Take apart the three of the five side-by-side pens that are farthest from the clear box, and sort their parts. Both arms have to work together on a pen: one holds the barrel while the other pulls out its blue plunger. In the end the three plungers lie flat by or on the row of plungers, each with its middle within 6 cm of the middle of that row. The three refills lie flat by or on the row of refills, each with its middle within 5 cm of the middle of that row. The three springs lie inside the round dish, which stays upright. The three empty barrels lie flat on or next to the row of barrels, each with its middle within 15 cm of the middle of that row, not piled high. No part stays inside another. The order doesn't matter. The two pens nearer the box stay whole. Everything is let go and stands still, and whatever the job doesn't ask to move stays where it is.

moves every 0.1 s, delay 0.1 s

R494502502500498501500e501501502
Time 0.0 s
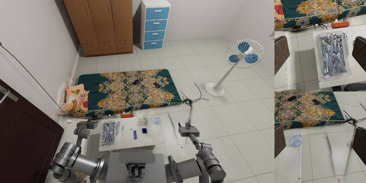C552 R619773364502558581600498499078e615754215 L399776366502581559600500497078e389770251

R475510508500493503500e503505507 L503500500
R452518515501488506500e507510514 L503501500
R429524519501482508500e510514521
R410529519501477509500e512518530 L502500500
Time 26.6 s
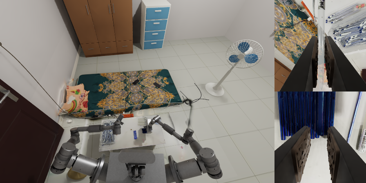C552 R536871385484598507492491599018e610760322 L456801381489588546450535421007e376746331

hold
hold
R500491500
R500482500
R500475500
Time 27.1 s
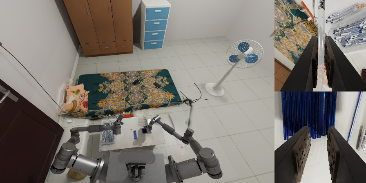C552 R536870384484598507492491599018e611760322 L456801381489588546450535421007e376746331

R501471500
R501482501
R501496501
hold
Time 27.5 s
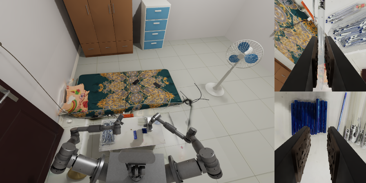C552 R535860385483598508491491599018e615758323 L456801381489588546450535421007e376746331

hold
R500500508501504502500e500501499
R500501527503516506500e499502497
R505503547504529511500e496503495
R514505562504539515500e495505493
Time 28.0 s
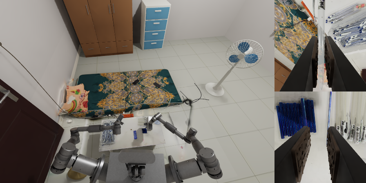C552 R536860393479597514509488599018e615759323 L456801381489588546450535421007e376746331

R526508566504544517500e494505492
R535509562504544517500e495505493
R540512549503540515500e495504493
R536512533502532512500e496503495
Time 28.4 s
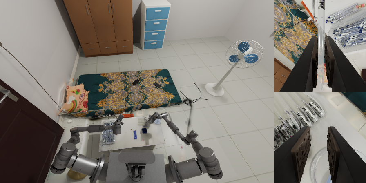C552 R550863420472589537569492572018e613760320 L456801381489588546450535421007e376746331

R523508517501519507500e497502497
R509503506500506502500e498501499
R502501500
hold
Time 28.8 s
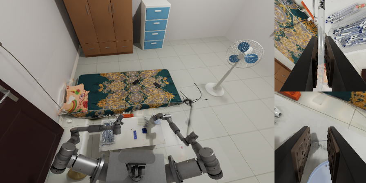C552 R560867426475586544585498552018e612761318 L456801381489588546450535421007e376746331

hold
hold
R499502501500500501514
R499503501500500501514
R499504500
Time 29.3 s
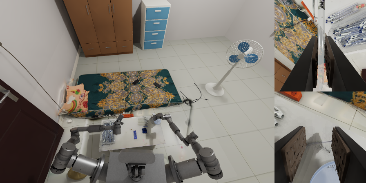C552 R559868426474586544585499553030e612761318 L456801381489588546450535421007e376746331

R499504500
R499503501
R499503501
R499503501
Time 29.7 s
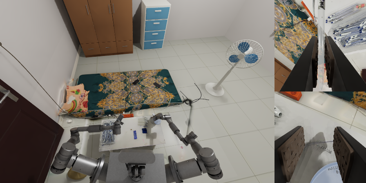C552 R559869427474586544585499553032e610761319 L456801381489588546450535421007e376746331

R498503500
R498503500
R499503501
R499503501
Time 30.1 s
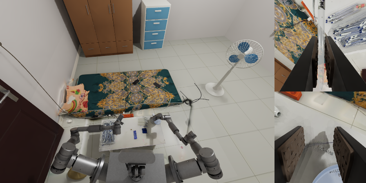C552 R558871427474586544585499553032e609761320 L456801381489588546450535421007e376746331

R499503500
R500503500
R500502500
R500502500
